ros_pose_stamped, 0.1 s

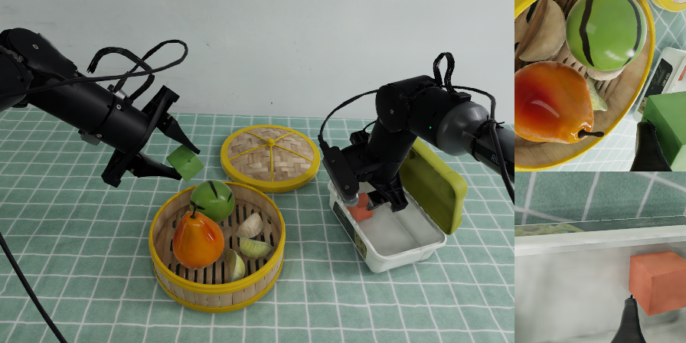R 483 -171 79, 26 -2 -97, 91 35 24, 50. L 428 126 185, 23 -64 -73, 54 -55 64, 38. Camera 27 18 530, 74 0 -67, 2 -100 2
right_pose: {position: {x: 0.4832, y: -0.1709, z: 0.0794}, orientation: {x: 0.568, y: 0.812, z: 0.065, w: 0.113}}
right_gripper: {position: 0.0501}
left_pose: {position: {x: 0.4284, y: 0.1260, z: 0.1855}, orientation: {x: 0.880, y: 0.305, z: 0.002, w: 0.364}}
left_gripper: {position: 0.0377}

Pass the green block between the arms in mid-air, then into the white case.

right_pose: {position: {x: 0.4597, y: -0.1585, z: 0.1180}, orientation: {x: 0.572, y: 0.810, z: 0.091, w: 0.096}}
right_gripper: {position: 0.0514}
left_pose: {position: {x: 0.3911, y: 0.1095, z: 0.2034}, orientation: {x: 0.883, y: 0.241, z: 0.016, w: 0.401}}
left_gripper: {position: 0.0322}
